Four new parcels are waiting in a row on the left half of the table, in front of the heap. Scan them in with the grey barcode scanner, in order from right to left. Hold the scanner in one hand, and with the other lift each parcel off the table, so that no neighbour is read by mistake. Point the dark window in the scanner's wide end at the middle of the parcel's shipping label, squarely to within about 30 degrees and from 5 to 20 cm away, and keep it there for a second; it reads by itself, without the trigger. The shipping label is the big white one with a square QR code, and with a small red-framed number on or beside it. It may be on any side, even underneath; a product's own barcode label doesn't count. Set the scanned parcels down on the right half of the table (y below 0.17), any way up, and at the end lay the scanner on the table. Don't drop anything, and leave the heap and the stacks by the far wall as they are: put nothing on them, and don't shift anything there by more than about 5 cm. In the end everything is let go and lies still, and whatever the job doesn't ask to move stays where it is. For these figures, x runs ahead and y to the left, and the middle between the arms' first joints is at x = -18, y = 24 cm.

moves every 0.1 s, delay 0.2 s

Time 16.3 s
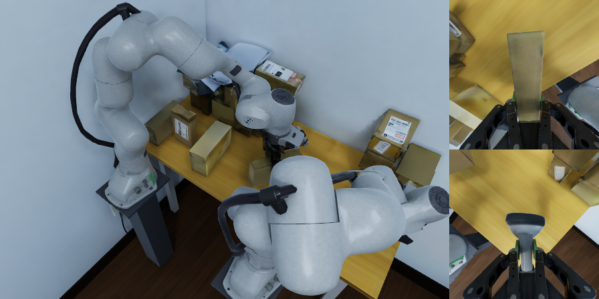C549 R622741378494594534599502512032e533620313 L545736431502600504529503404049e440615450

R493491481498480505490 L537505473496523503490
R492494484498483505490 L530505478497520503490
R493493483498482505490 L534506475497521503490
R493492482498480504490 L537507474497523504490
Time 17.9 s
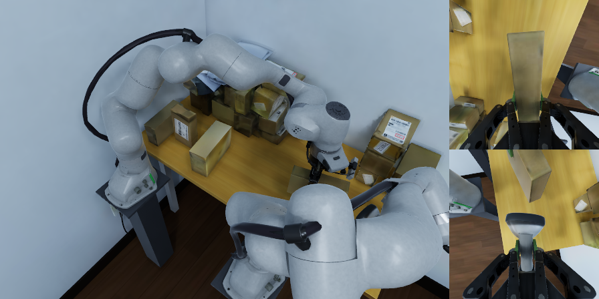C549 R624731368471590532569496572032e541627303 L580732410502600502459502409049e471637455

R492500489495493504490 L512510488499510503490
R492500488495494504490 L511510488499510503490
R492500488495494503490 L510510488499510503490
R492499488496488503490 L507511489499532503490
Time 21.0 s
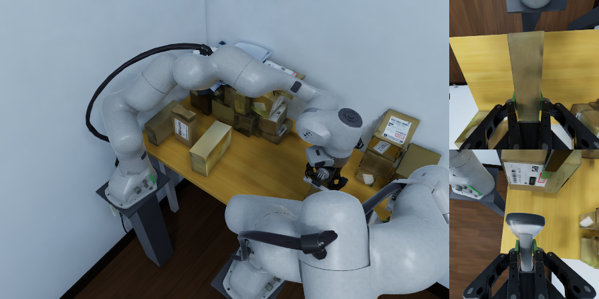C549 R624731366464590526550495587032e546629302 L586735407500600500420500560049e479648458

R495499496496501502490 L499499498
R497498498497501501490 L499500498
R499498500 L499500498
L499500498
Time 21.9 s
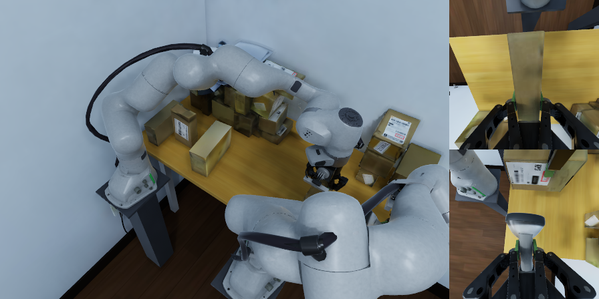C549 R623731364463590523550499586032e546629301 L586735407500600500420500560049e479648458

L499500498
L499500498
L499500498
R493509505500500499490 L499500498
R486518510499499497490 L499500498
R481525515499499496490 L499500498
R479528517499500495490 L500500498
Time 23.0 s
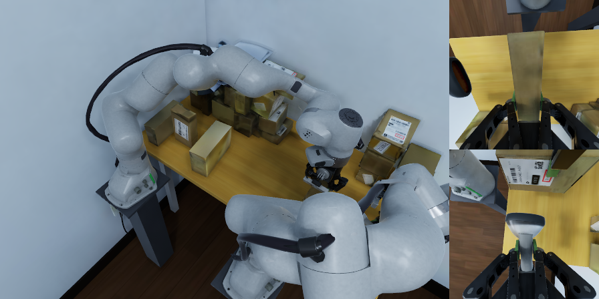C549 R617738369466592519549501587032e545629301 L586735406500600500420500561049e479648458

R491513505501501497490
R491513505501501497490
R490513505501501497490
R490513504500502497490
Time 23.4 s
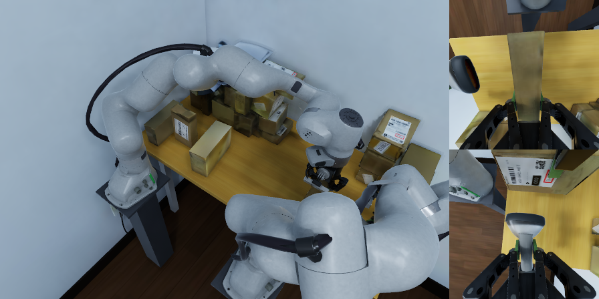C549 R615740370467592519549500587032e544629301 L586735406500600500420500560049e479648458

R490513504500502497490
R491511503501501497490
R493509502
R495507500
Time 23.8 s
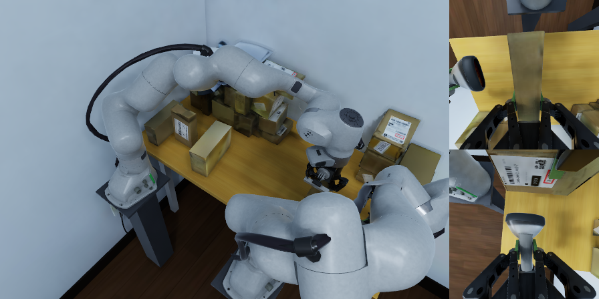C549 R614742372468593518549500587032e544629301 L586735406500600500420500560049e479648457

R496506499
R496506499
R496506499
R496506500
R496506500
R496506500
R496506499
R495506499
R495505499
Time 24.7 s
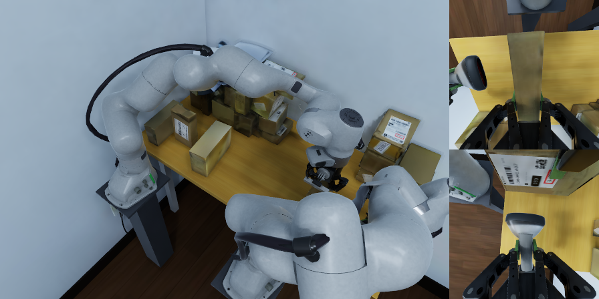C549 R614742372469593519549499587032e543629301 L586735406500600500420500560049e479648457

R496504499
R497504499
R498503499
R498504499
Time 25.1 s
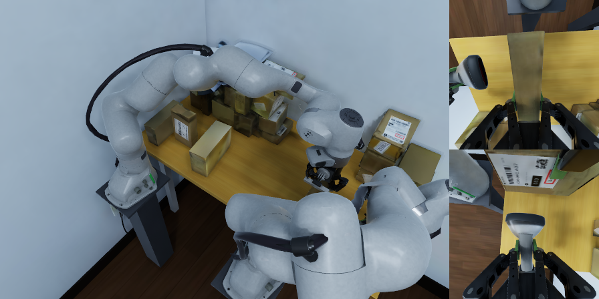C549 R613743372469593519550499587032e543629301 L586735406500600500420500560049e479648457

R497504499
R497504499
R497504499
R497504499
R497504499
R498503499
R498502499
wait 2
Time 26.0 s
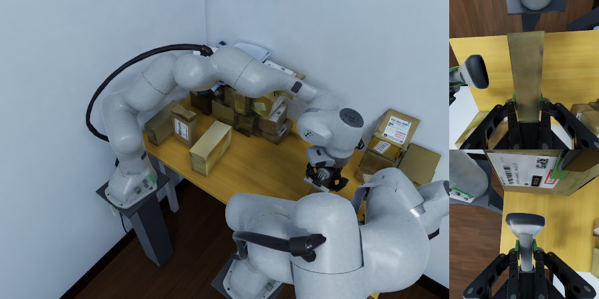C549 R612744372470593520550498586032e542629301 L586735406500600500420500560049e479648457

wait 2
L500514501
L501529501
L501529500
L502538498
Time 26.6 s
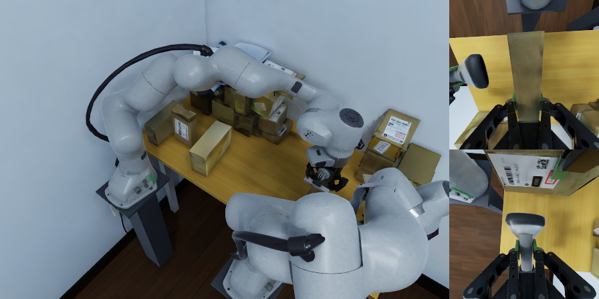C549 R612744372470593520550498586032e542629301 L586736407499600500420499560049e480648457

L503541496
L504539496
L504537495
L504532495
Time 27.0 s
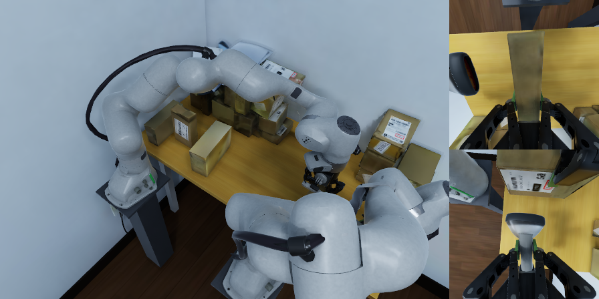C549 R612744372470593520550497587032e542629301 L586746408498600501420498560049e481651457

L504528496
L504524496
L504519497
L504517497
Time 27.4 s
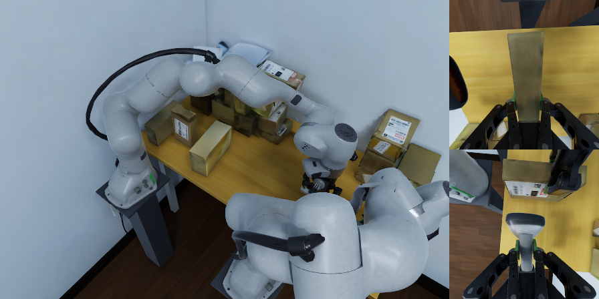C549 R612744372470593520550497587032e542629301 L586753407498600499420498560049e483654457

L504517497
L504517497
L504519497
L504520497
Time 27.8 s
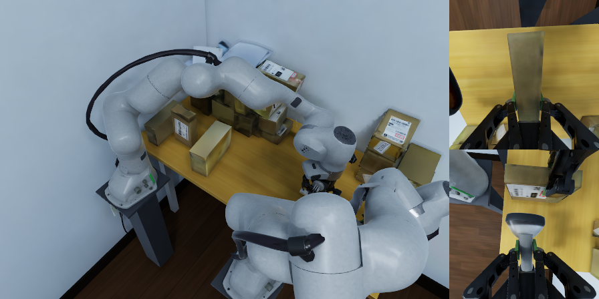C549 R612744372470593520550497587032e542629301 L586755407498600499420498560049e483655457

L503517496
L503514496
L503511496
L504509497
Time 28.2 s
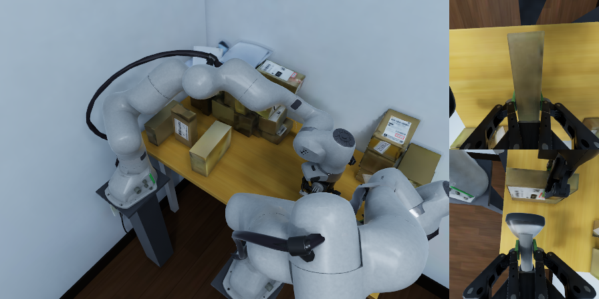C549 R612744372470593520550497587032e542629301 L586757407498600499420498560049e484656457

L504509497
L502508496
L502507496
L501506497
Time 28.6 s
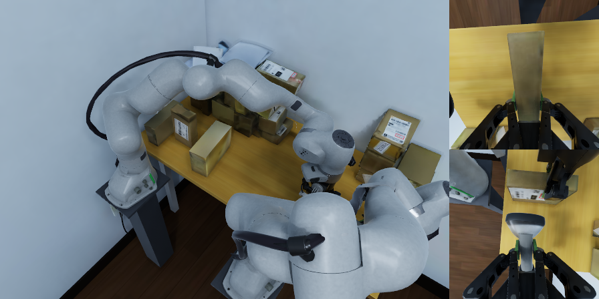C549 R612744372470593520550497587032e542629301 L586758407498600500421499561049e484656457

L502506497
L502506497
L502506497
L502506497500499498525
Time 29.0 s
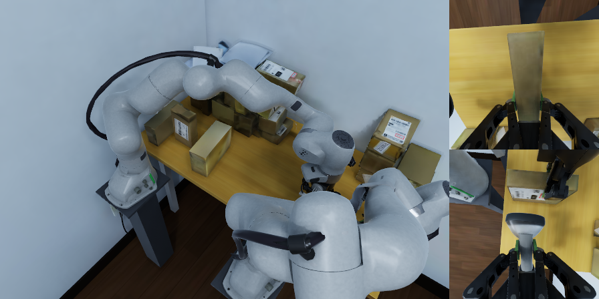C549 R612744372470594519550498587032e542629301 L586758407498600500421499561049e484657457

L502506497500499498525
L500505497500499499525
L499504497500499499519
L499504498500499499506
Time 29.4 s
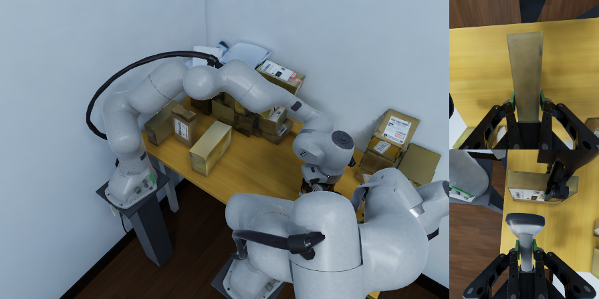C549 R612744372470594519550498587032e542629301 L587759407499600500421500561061e484657457

L499504498
L498505498
L498505498
L498505498
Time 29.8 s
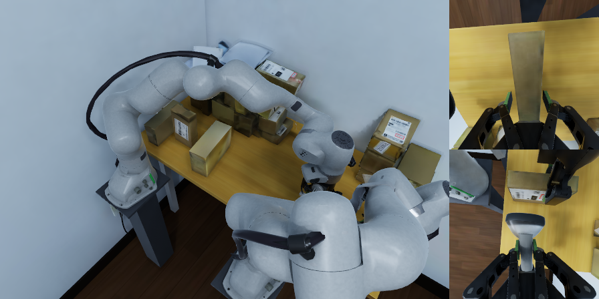C549 R612744372470594519550498587032e542629301 L587759407500600500421500561074e484657457

L498505498
L498505498
L498505498
L498484498
L498463498
L487459509
L475461522
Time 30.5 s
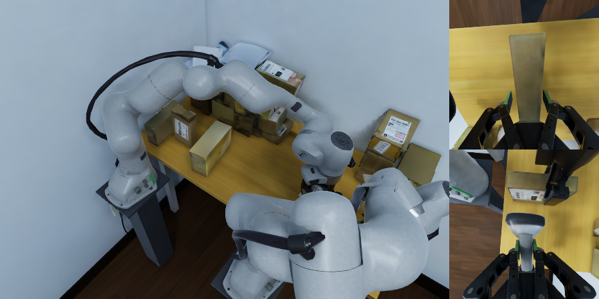C549 R612744372470593520550498587032e542629301 L587757405501600499421501561074e483655458

L461468532502499502500
L459479530501499503500
L467487521500475503500
L477492511500452502500
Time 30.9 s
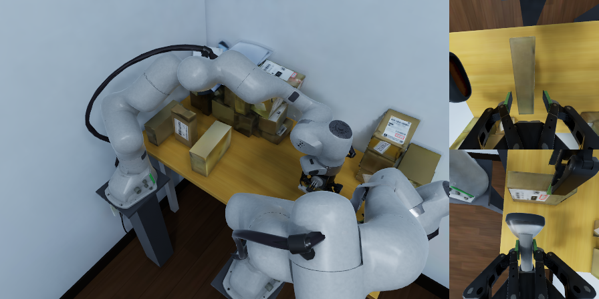C549 R612744372470593520550498587032e542629301 L583748411502600500421502561074e479649461

L485495504500434502500
L490495502500426502500
L494493502501423501500
L496491503501422500500
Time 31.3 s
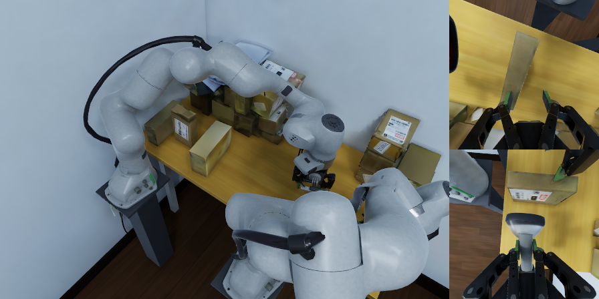C549 R612744372470593520550498587032e542629301 L579748413500600499402501518074e476644462

L508481495501437500514
L518472487501452500514
L506469496500465500513
L490470509500472501500
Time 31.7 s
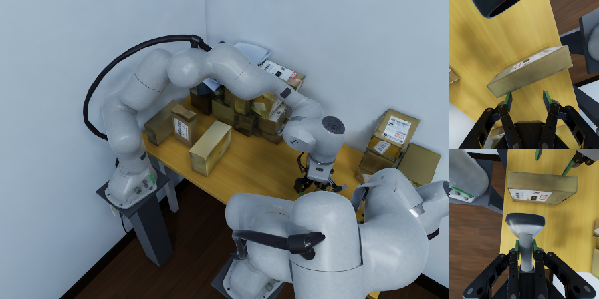C549 R612744372470593520550498587032e542629301 L580747411501600501418501443087e475641455

L479476518499478502500
L466479529500479502500
L458482533500479502500
L459485530500481501500
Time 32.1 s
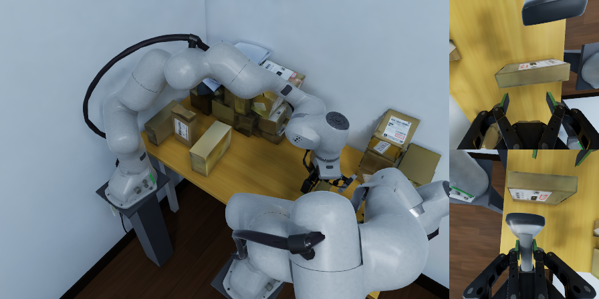C549 R612744372470593520550498587032e542629301 L579742412501600500435501424087e472637453

L456486531500481500500
L454486531500479500500
L458486527500481500500
L456486529500480500500
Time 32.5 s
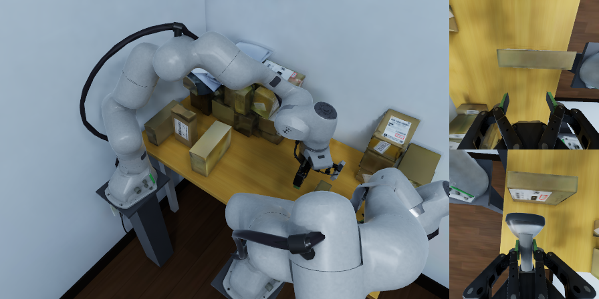C549 R612744372470593520550498587032e542629301 L569740420499600500450500413087e464630455

L456486529500479499500
L460486527500481499500
L458486529501480499500
L457486529501479499500
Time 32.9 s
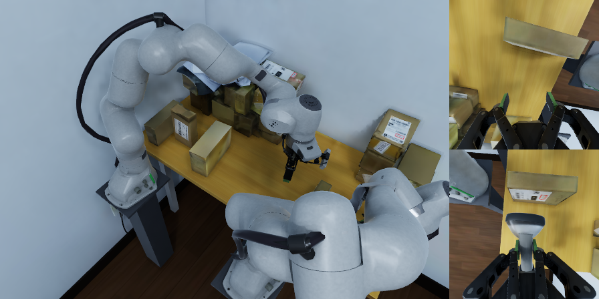C549 R612744372470593520550498587032e542629301 L558739427498600500467499406087e454622454

L461486526500480498500
L460486527500480498500
L458485528500478498500
L462485526500480498500
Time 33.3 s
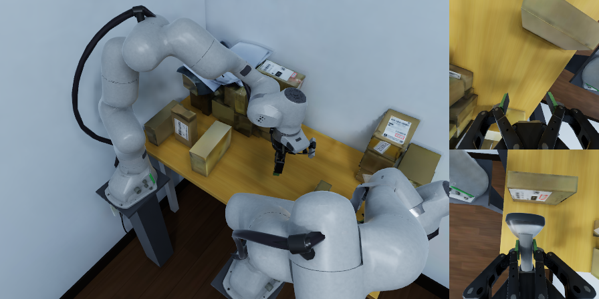C549 R612744372470593520550498587032e542629301 L548738435498600500485500401087e445617451

L461485527501480497500
L460484527501479497500
L464485524500481497500
L462485525500480497500
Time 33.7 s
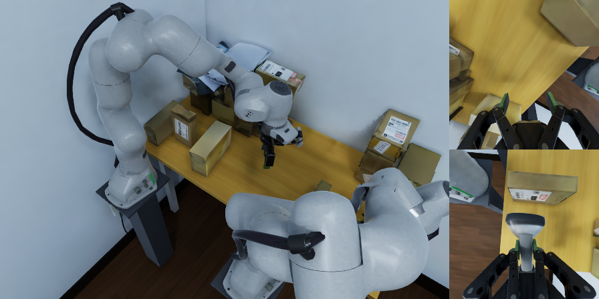C549 R612744372470593520550498587032e542629301 L539737441497600500502500400087e436613448

L461484527500479497500
L465485524500480497500
L464485525500479497500
L463485525500479497500
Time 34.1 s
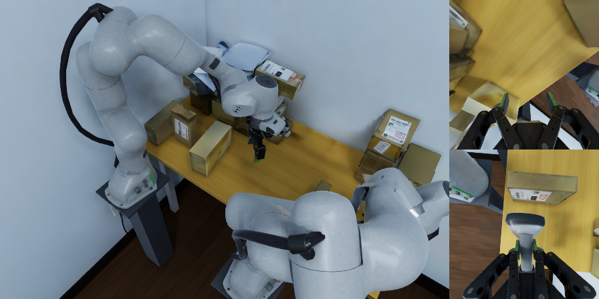C549 R612744372470593520550498587032e542629301 L526736450497600500524501403087e426611442

L467485522500481496500
L464486523500480496500
L463486524500479496500
L466487521500481496500
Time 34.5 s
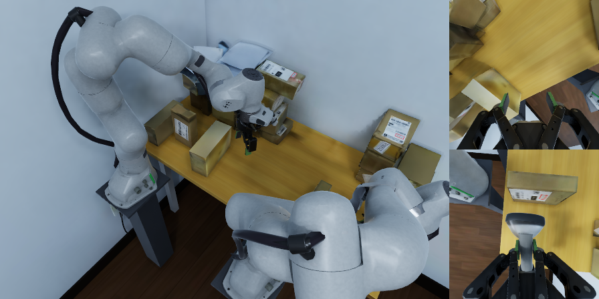C549 R612744372470593520550498587032e542629301 L518735456496600501539502408087e418610438

L465488522500480496500
L464489523499479496500
L468490520499481497500
L466492522499480497500
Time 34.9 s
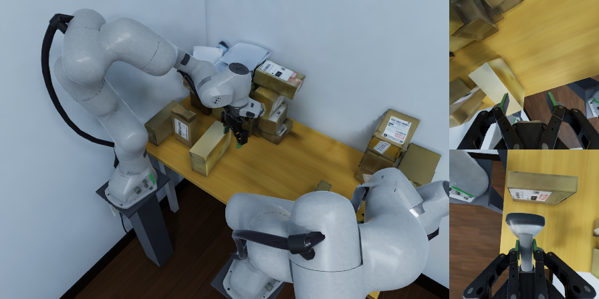C549 R612744372470593520550498587032e542629301 L506735465497600501558503419087e410610433

L465494522499479497500
L469494518499481496500
L470499517499481496500
L474502515499482496500
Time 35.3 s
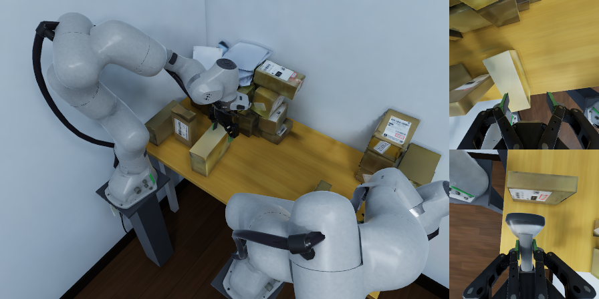C549 R612744372470593520550498587032e542629301 L496737473496600501573504431087e405611429

L478504514499483495500
L484503511499486495500
L492504506499491495500
L499504502500494495500
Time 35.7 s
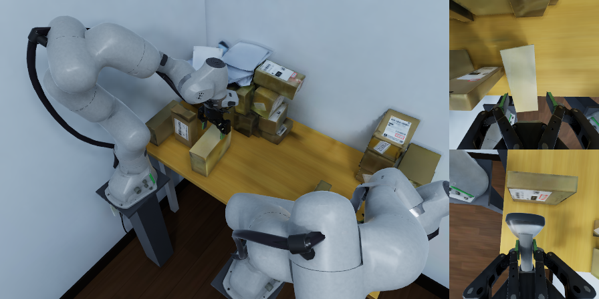C549 R612744372470593520550498587032e542629301 L487740478496600500583504444087e403612427

L503504499500497496500
L505502497499498496500
L506503496499498496500
L507504496498498496500
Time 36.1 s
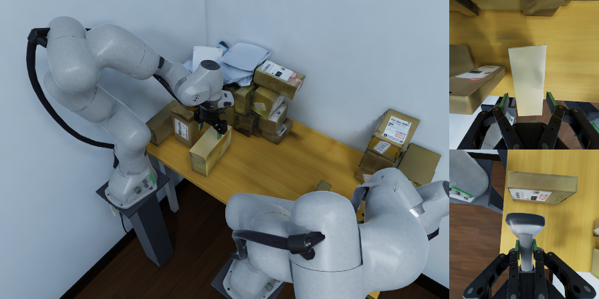C549 R612744372470593520550498587032e542629301 L485743479497600501585504447087e403612427

L508505496498498497500
L508505496498499497500
L509506495498499497500
L510506496497499497500
